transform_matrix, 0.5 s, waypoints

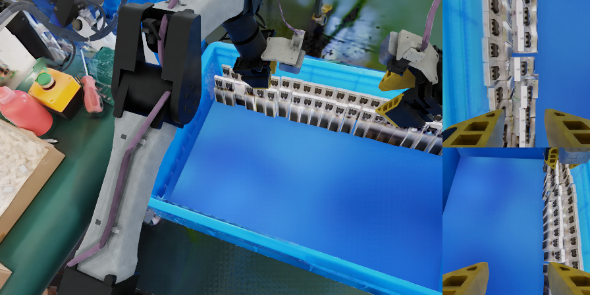R 422 -85 251, 0 71 -71, 100 -1 -1, 46. L 520 133 136, 3 -32 -95, -100 5 -5, 31. Camera 56 14 745, 40 25 -88, 28 -95 -14
right matrix: 0.011 1.000 -0.003 0.422 0.708 -0.006 0.706 -0.085 0.706 -0.010 -0.708 0.251; gripper: 0.046
left matrix: -0.068 -0.997 0.034 0.520 -0.947 0.054 -0.317 0.133 0.314 -0.054 -0.948 0.136; gripper: 0.031

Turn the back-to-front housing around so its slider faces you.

right matrix: 0.007 1.000 0.000 0.422 0.708 -0.005 0.706 -0.085 0.706 -0.005 -0.708 0.252
left matrix: -0.082 -0.994 0.067 0.528 -0.983 0.069 -0.168 0.197 0.163 -0.080 -0.983 0.143; gripper: 0.032
